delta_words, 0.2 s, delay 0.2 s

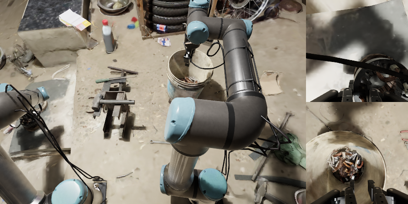R 173 676 700, 0 100 0, -44 0 -90, 30. L -781 1042 573, 1 100 -1, -99 1 14, 26. Camera 1004, -1 83 56, 100 2 0

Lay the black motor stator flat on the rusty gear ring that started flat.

R right 0 close 1 L left 3 down 4 near 2 tipaway 0 close 26
